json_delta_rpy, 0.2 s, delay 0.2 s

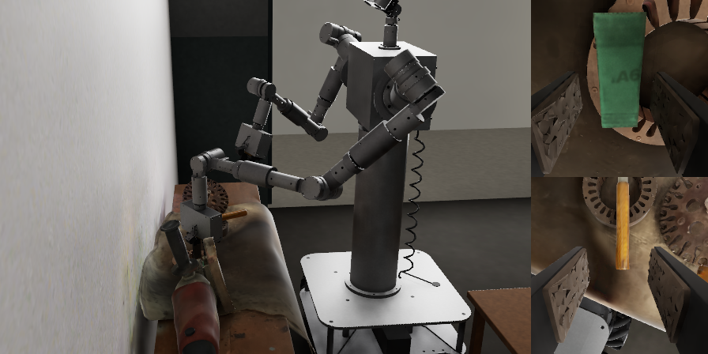R 385 -175 188, 31 14 -94, 40 -92 -1, 39. L 531 139 37, 0 -1 -100, 59 -81 0, 44. Camera 508 1774 888, -10 -93 -34, -99 10 0

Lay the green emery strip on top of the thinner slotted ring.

{"right": {"grip": 0.48}, "left": {"position": {"x": -16.0, "y": 6.0, "z": 34.5}, "grip": 0.56}}
